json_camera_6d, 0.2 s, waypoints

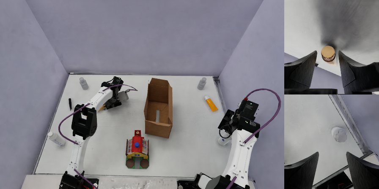R 430 178 821, 34 14 93, 82 44 -37, 60. L -241 69 1113, -23 35 91, 40 88 -24, 49. Camera 980, -1 -56 -83
{"right": {"position": [0.430, 0.178, 0.821], "rotation": [0.462, -0.886, -0.036, 0.819, 0.442, -0.367], "gripper": 0.060}, "left": {"position": [-0.241, 0.069, 1.113], "rotation": [0.886, -0.312, 0.342, 0.402, 0.885, -0.235], "gripper": 0.049}}

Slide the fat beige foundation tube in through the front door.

{"right": {"position": [0.440, 0.181, 0.821], "rotation": [0.481, -0.871, -0.101, 0.805, 0.485, -0.343], "gripper": 0.060}, "left": {"position": [-0.242, 0.070, 1.114], "rotation": [0.884, -0.317, 0.344, 0.409, 0.881, -0.238], "gripper": 0.049}}
